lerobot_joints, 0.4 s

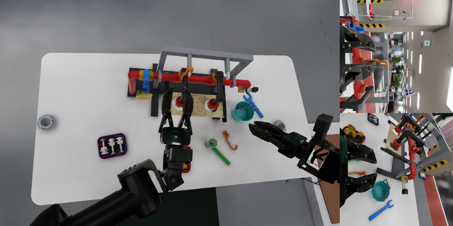R joints 10 -40 -18 -126 -81 67 -11, 426 -241 164, 62 46 -64, 27 -88 -39, 30. L joints -29 42 -65 -119 33 -3 58, 521 56 285, 99 -14 9, -15 -99 0, 29. Camera 306 191 850, 24 -17 -95, -7 -98 16
{"right_j1.pos": 9.8, "right_j2.pos": -40.0, "right_j3.pos": -18.4, "right_j4.pos": -126.4, "right_j5.pos": -80.9, "right_j6.pos": 66.6, "right_j7.pos": -10.8, "right_grip.pos": 32, "left_j1.pos": -28.6, "left_j2.pos": 42.0, "left_j3.pos": -65.1, "left_j4.pos": -119.0, "left_j5.pos": 33.3, "left_j6.pos": -2.8, "left_j7.pos": 58.1, "left_grip.pos": 30}

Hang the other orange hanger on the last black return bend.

{"right_j1.pos": -24.8, "right_j2.pos": -42.9, "right_j3.pos": 14.3, "right_j4.pos": -106.0, "right_j5.pos": -103.8, "right_j6.pos": 84.0, "right_j7.pos": -45.3, "right_grip.pos": 33, "left_j1.pos": -19.7, "left_j2.pos": 66.5, "left_j3.pos": -60.7, "left_j4.pos": -121.5, "left_j5.pos": 43.5, "left_j6.pos": -19.9, "left_j7.pos": 39.8, "left_grip.pos": 31}
